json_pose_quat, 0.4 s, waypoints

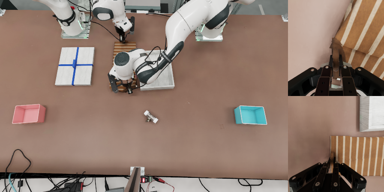R 105 -133 21, 1 1 -100, 100 0 1, 14. L 487 -76 21, 2 -1 -100, -94 -34 -1, 13. Camera 837 30 933, -31 0 -95, -2 100 0
{"right": {"position": [0.105, -0.133, 0.021], "rotation": [0.003, -0.706, -0.708, -0.008], "gripper": 0.014}, "left": {"position": [0.487, -0.076, 0.021], "rotation": [0.002, -0.820, 0.572, -0.009], "gripper": 0.013}}

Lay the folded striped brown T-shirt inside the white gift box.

{"right": {"position": [0.109, -0.138, 0.028], "rotation": [0.000, -0.697, -0.717, -0.002], "gripper": 0.000}, "left": {"position": [0.483, -0.070, 0.042], "rotation": [-0.010, -0.817, 0.577, -0.018], "gripper": 0.000}}
